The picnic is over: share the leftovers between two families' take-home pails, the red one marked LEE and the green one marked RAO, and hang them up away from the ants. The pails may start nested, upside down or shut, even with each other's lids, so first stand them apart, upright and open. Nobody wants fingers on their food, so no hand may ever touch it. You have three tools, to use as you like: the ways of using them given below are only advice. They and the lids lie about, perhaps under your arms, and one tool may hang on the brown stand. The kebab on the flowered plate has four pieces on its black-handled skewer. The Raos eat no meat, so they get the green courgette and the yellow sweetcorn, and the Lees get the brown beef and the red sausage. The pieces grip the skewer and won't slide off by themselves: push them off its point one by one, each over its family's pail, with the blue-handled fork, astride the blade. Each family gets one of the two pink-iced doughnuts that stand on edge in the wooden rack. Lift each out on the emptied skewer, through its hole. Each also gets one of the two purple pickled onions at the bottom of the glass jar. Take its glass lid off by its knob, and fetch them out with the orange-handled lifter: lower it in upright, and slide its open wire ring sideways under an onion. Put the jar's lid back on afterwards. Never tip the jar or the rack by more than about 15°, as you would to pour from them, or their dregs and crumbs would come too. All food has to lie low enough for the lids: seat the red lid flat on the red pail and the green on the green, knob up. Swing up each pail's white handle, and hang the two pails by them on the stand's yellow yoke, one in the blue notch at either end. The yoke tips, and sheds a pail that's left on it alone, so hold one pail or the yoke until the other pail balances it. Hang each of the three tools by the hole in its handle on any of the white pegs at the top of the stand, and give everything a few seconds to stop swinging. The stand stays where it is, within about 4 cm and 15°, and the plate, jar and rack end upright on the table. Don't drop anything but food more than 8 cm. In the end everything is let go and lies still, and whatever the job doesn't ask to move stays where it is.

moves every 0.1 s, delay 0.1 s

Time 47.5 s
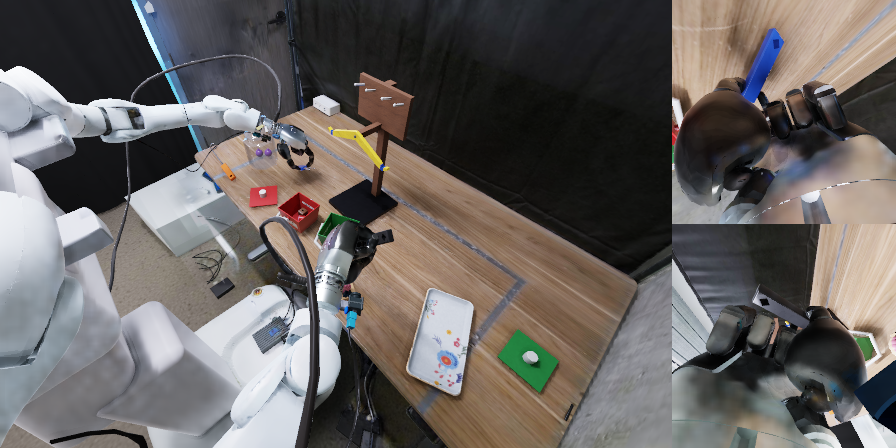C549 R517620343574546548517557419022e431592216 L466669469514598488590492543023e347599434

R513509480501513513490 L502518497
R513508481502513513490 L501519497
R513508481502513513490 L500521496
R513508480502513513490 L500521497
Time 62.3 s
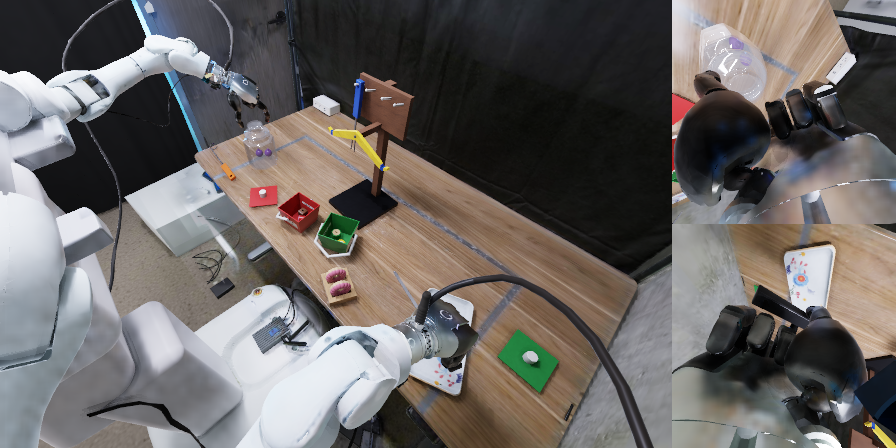C549 R544638303520598507407521470022e434602223 L419640505496600508589500545083e331583437

L501507499
L501505499500500500460
L500503499500500500460
L501501499500500499460
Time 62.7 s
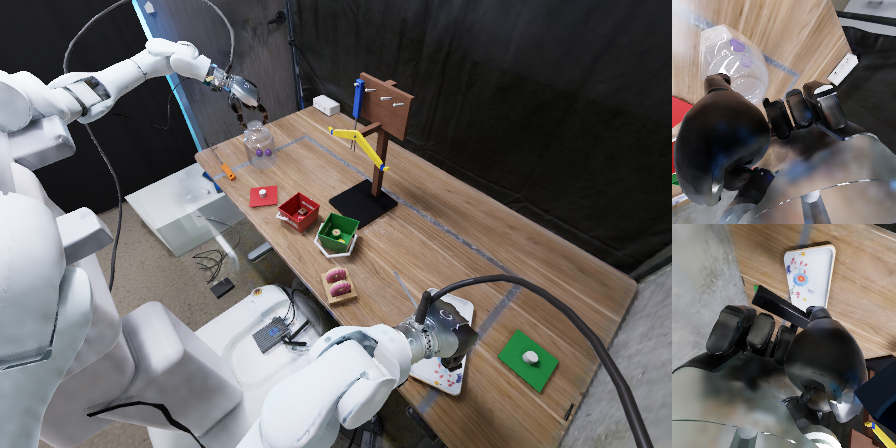C549 R544638303520598507407521470022e434602223 L419642505496600508589500545060e332584437

L501501499500500500460
L501501499500501500460
L501501499500501500460
hold
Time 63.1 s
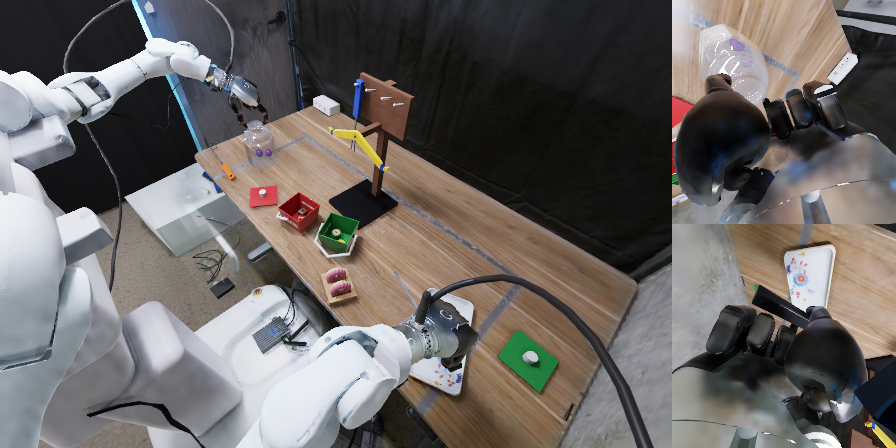C549 R544638303520598507407521470022e434602223 L419642505496600508590500544059e332584437

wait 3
L500493500
L500486500
L504470498
L510456497
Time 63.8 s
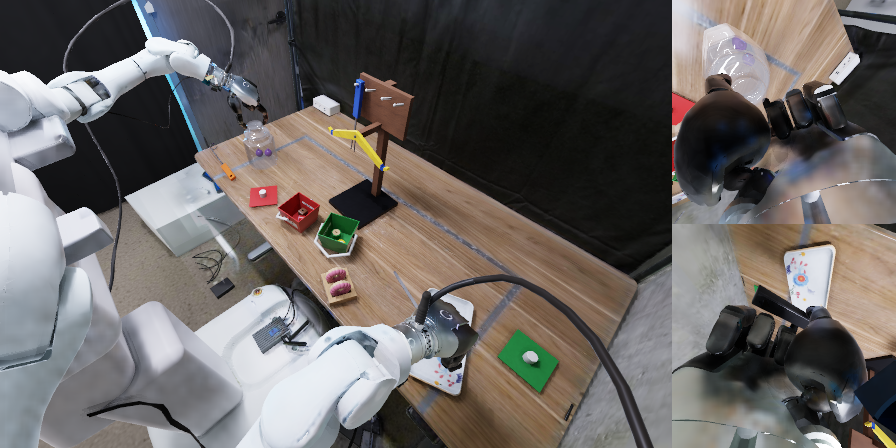C549 R544638303520598507407521470022e434602223 L419640504495600507590501544059e332583437

L531464486
L548479475
L553510466
L549533469
